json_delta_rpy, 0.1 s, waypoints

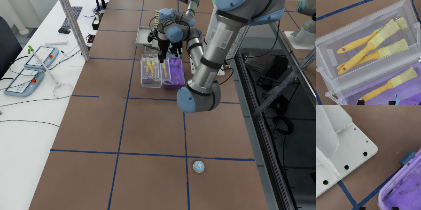R 232 24 99, -34 28 -90, 64 77 0, 40. L 358 197 198, 0 0 -100, -35 -94 0, 38. Camera 380 1118 1009, 0 -56 -83, -100 -3 2

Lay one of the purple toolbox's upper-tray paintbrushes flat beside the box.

{"right": {"position": {"x": -13.6, "y": 13.8, "z": -34.0}, "rotation": {"roll": 0.0, "pitch": -0.4, "yaw": -0.2}}, "left": {"position": {"x": 29.6, "y": -12.0, "z": -8.7}, "rotation": {"roll": 0.0, "pitch": 0.0, "yaw": -13.8}}}
